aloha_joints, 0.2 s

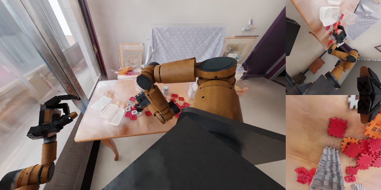R joints -19 93 92 105 41 -112 1, 549 -399 32, 2 -19 -98, -69 70 -16, 56, tips -94 -72 150, -112 -134 150, -84 -148 149, -38 -91 41, -19 -109 34. L joints -90 -103 -95 93 21 43 89, 523 40 329, -39 -92 2, 92 -39 10, 69, tips -94 70 152, -117 143 154, -92 160 151, -37 91 42, -18 109 35. Torso joints 477. Base. Head -38 42. Camera 79 -39 686, 59 -46 -66, -61 -79 0
[-1.571, -1.793, -1.658, 1.617, 0.367, 0.743, 1.552, 0.46, -0.094, 0.070, 0.152, -0.117, 0.143, 0.154, -0.092, 0.160, 0.151, -0.037, 0.091, 0.042, -0.018, 0.109, 0.035, -0.329, 1.617, 1.600, 1.829, 0.713, -1.961, 0.024, 0.37, -0.094, -0.072, 0.150, -0.112, -0.134, 0.150, -0.084, -0.148, 0.149, -0.038, -0.091, 0.041, -0.019, -0.109, 0.034, 0.477, 0.000, 0.000, 0.000, -0.663, 0.733]

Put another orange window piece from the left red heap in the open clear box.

[-1.571, -1.793, -1.658, 1.617, 0.367, 0.743, 1.552, 0.45, -0.093, 0.070, 0.152, -0.118, 0.143, 0.154, -0.092, 0.160, 0.151, -0.037, 0.091, 0.042, -0.018, 0.109, 0.035, -0.296, 1.600, 1.554, 1.845, 0.645, -1.917, 0.001, 0.37, -0.094, -0.072, 0.150, -0.112, -0.134, 0.151, -0.083, -0.147, 0.149, -0.038, -0.091, 0.042, -0.019, -0.109, 0.034, 0.477, 0.000, 0.000, 0.000, -0.661, 0.733]
